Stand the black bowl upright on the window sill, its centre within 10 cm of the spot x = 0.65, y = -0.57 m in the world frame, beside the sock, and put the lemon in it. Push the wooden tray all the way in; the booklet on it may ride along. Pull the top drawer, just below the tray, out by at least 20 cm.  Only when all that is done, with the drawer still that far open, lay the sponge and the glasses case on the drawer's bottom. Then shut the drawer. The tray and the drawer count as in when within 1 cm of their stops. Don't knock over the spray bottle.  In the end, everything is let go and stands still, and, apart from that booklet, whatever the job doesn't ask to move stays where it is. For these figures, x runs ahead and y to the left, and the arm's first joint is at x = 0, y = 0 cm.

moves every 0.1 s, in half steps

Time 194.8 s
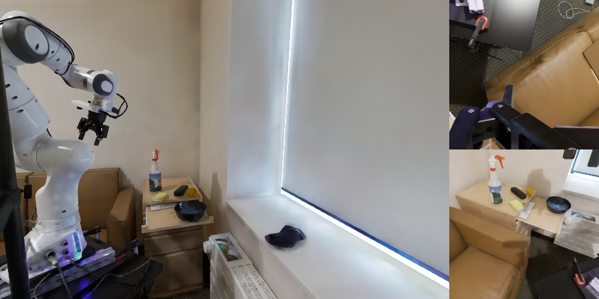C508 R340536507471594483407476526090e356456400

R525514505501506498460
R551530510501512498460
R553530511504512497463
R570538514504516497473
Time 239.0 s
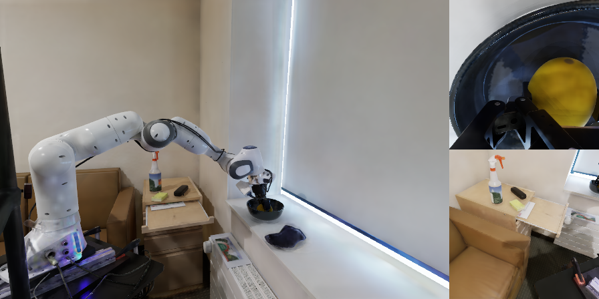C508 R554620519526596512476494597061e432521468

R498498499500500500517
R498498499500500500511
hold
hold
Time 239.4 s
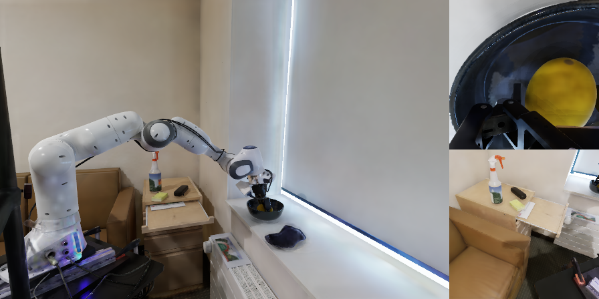C508 R554620519526596512476494597076e432521468

hold
hold
hold
hold
hold
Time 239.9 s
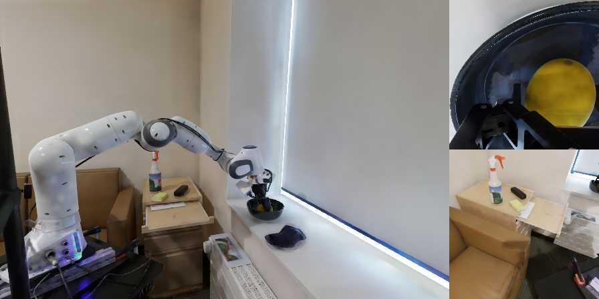C508 R554620519526596512476494597076e432520468

hold
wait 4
R496466500
R492434498
R476394494503498502460
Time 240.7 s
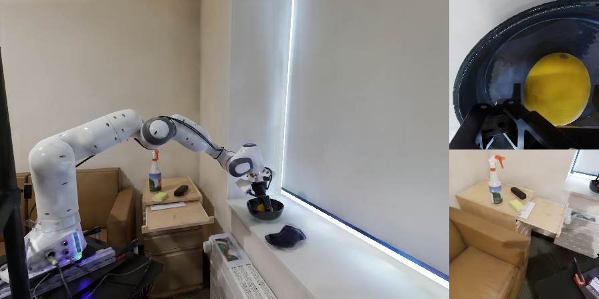C508 R554615519527595513476494597074e431517468

R458368488507496504460
R427398487515494511460
R399436487523492515460
R384474490529490518460
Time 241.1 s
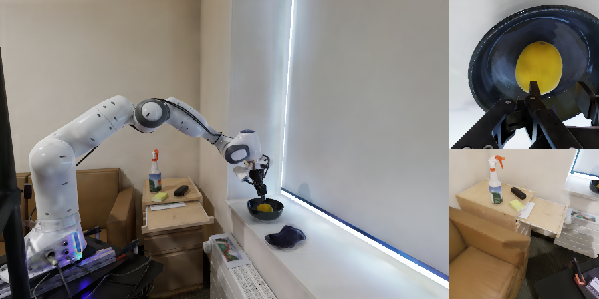C508 R547600519524595521476485596039e426501466

R380498493531488518467
R383504492532488516477
R392502492532488513486
R395498494532488513500
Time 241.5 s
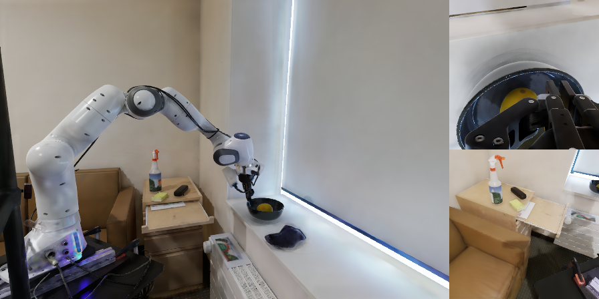C508 R530603518513592536475468591011e423489459

R399496496534488512500
R407494499533490511500
R411500499534490510500
R412504501535490511500
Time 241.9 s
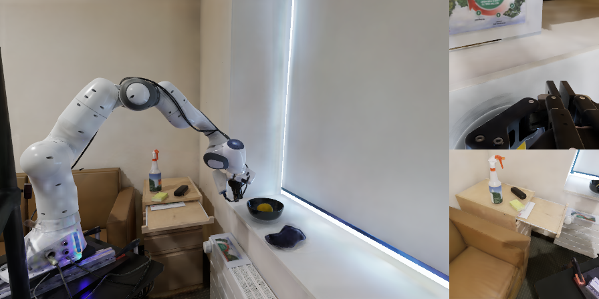C508 R515605519504586551475451584011e422483451

R420506504534490510500
R424512506535490511500
R425514511537490512500
R433512513535490511500
